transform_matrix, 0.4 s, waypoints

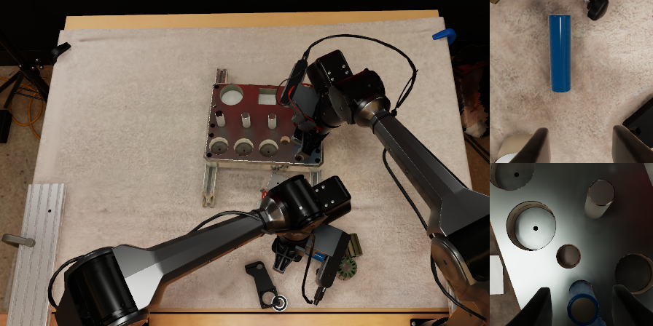R 386 -52 116, 15 36 -92, 93 -38 0, 35. L 170 -30 97, 0 0 -100, -91 42 0, 35. Camera -22 7 992, 36 6 -93, 1 -100 -6
right matrix: 0.345 0.927 0.149 0.386 0.853 -0.376 0.362 -0.052 0.391 0.002 -0.920 0.116; gripper: 0.035
left matrix: -0.417 -0.909 0.000 0.170 -0.909 0.417 0.003 -0.030 -0.003 0.001 -1.000 0.097; gripper: 0.035

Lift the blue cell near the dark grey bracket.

right matrix: 0.217 0.964 0.152 0.374 0.739 -0.264 0.619 -0.063 0.637 -0.022 -0.770 0.162; gripper: 0.036
left matrix: -0.412 -0.911 -0.001 0.173 -0.911 0.412 0.004 -0.051 -0.003 0.002 -1.000 0.082
